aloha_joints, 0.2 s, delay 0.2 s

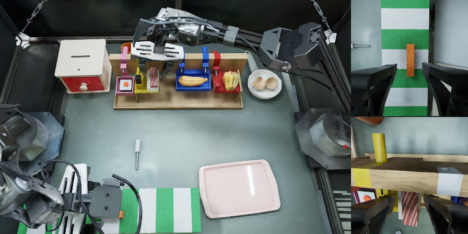R joints -22 44 -42 3 78 69, 195 83 99, 0 18 -98, 0 -98 -18, 45. L joints -45 -7 18 15 65 -51, -225 182 192, -1 -34 -94, -100 0 1, 38. Camera -289 26 770, 44 -1 -90, -2 -100 1
[-0.794, -0.128, 0.319, 0.268, 1.127, -0.895, 0.60, -0.378, 0.762, -0.733, 0.053, 1.359, 1.201, 0.71]

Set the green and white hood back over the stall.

[-0.794, -0.128, 0.319, 0.268, 1.127, -0.895, 0.60, -0.405, 0.678, -0.852, 0.051, 1.557, 1.212, 0.71]
